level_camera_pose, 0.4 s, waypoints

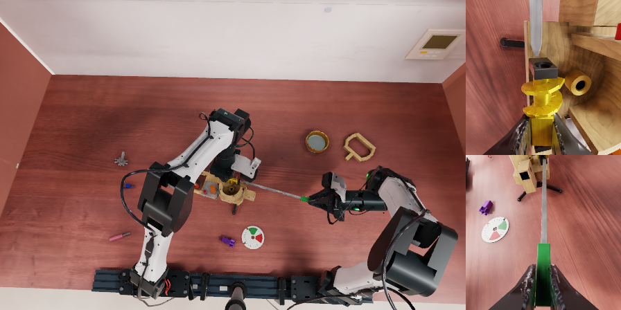R 233 825 190, -83 55 13, 31 25 92, 12. L -28 844 269, -2 96 -27, -31 -26 -91, 16. Camera 934, -1 93 38, 100 1 0
R558706298417555513531525592012 L493711317498596473469474409016

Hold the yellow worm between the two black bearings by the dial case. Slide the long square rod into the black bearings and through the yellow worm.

R555706298417554513531526591000 L493711318498596473469474408000
